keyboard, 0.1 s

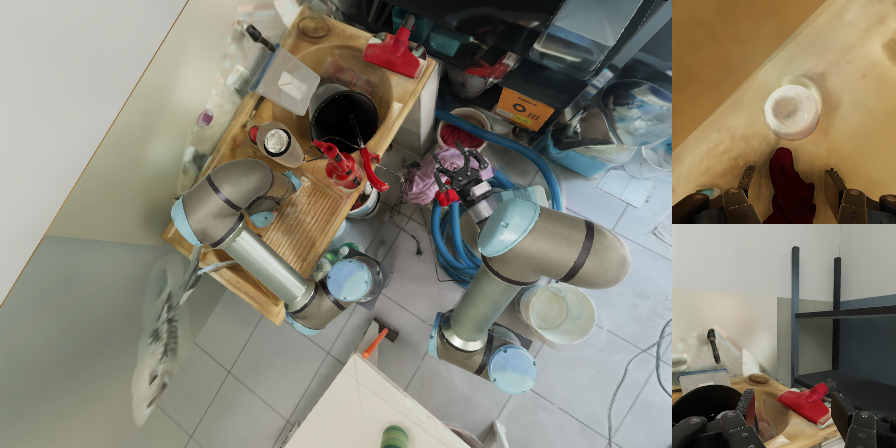R 88 980 332, -46 0 89, 89 0 46, 65. L -605 1394 290, 0 100 -1, -97 0 -25, 58. Camera 1407, -22 97 13, 97 23 0

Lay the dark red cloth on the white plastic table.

R> x1 L> f1 s1 x5
